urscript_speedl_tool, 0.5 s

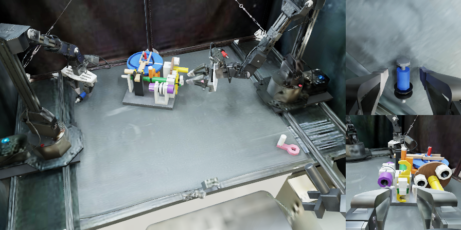R 64 744 871, -96 24 16, 16 -3 99, 29. L -385 845 886, 0 100 1, 90 0 -44, 44. Camera 864, 0 74 67, 100 0 0

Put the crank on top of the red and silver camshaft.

speedl(in_tool([-0.011, -0.025, -0.085, 0.16, -0.14, -0.19]), a=5) # right
rq_move(23) # right
speedl(in_tool([0.000, 0.001, -0.001, 0.00, 0.00, 0.00]), a=5) # left
rq_move(66) # left
